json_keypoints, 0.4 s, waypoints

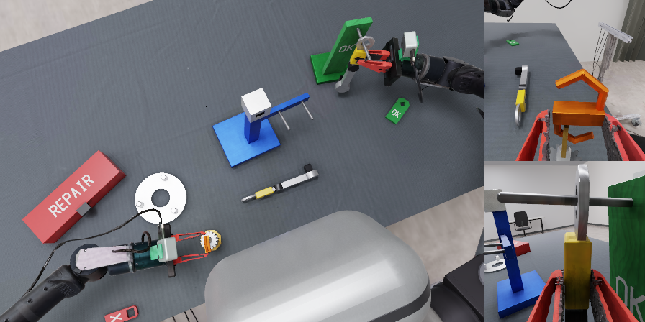R 481 -390 185, 46 87 16, 89 -45 -11, 15. L 225 117 154, -23 -95 -18, -97 23 3, 36. Camera 204 34 919, 21 -9 -97, -39 -92 0
{"right": {"points": [425.0, -494.7, 165.5, 465.1, -382.2, 186.8, 496.4, -398.1, 183.1]}, "left": {"points": [252.7, 231.2, 175.6, 197.4, 123.1, 154.5, 251.6, 110.1, 152.9]}}

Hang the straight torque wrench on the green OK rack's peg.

{"right": {"points": [426.8, -495.5, 160.2, 473.7, -386.4, 180.0, 491.4, -395.5, 177.9]}, "left": {"points": [252.3, 231.7, 175.6, 214.5, 119.4, 153.7, 234.0, 114.8, 153.2]}}
